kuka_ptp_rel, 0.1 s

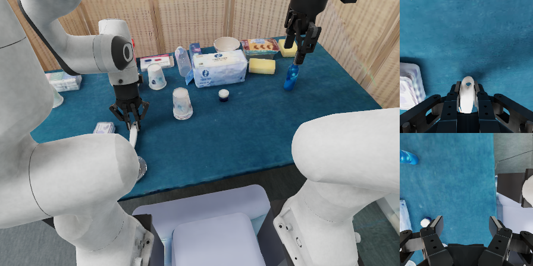R joints 1 -41 1 -154 1 111 47, 323 -243 306, -3 1 -100, -100 2 3, 68. L joints 9 16 -11 -141 4 134 -50, 372 226 35, -39 1 -92, -2 -100 0, 18. Camera -201 38 664, 63 -4 -78, -10 -99 -3

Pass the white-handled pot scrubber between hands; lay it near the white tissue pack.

R: PTP_REL {A1 0.17, A2 -0.06, A3 0.77, A4 -0.84, A5 0.99, A6 1.16, A7 1.54}
R: GRIP(55.0)
L: PTP_REL {A1 -0.20, A2 -1.89, A3 -0.07, A4 -0.28, A5 -1.59, A6 -1.24, A7 -1.39}
L: GRIP(0.3)
